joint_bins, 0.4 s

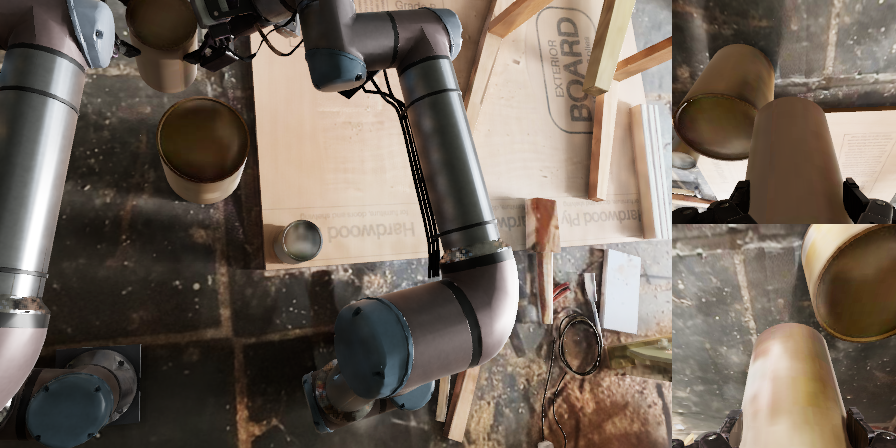R joints 101 -69 71 -101 -52 -74, 603 121 363, 0 64 -77, -100 1 0, 82. L joints 83 -76 79 -99 -129 81, 603 201 367, 1 -64 -77, 100 1 0, 77. Camera 185 97 1118, 14 -27 -95, -3 -96 27

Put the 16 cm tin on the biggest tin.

128 126 130 129 128 127 124 127 126 130 128 128 127 108
